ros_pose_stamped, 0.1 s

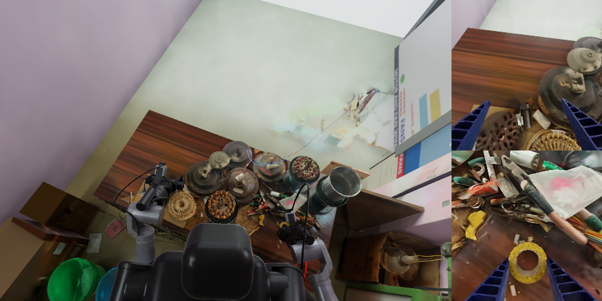R 242 -340 49, 49 9 -87, 19 -98 0, 51. L 439 220 210, 80 -11 -59, -15 -99 -1, 103. Camera 58 -32 1267, 44 0 -90, 3 -100 2
right_pose: {position: {x: 0.2424, y: -0.3402, z: 0.0488}, orientation: {x: -0.962, y: -0.091, z: -0.255, w: 0.023}}
right_gripper: {position: 0.0506}
left_pose: {position: {x: 0.4387, y: 0.2201, z: 0.2100}, orientation: {x: 0.889, y: -0.070, z: 0.452, w: 0.028}}
left_gripper: {position: 0.1034}

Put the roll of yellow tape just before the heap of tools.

right_pose: {position: {x: 0.2465, y: -0.3406, z: 0.0418}, orientation: {x: -0.963, y: -0.087, z: -0.255, w: 0.022}}
right_gripper: {position: 0.0102}
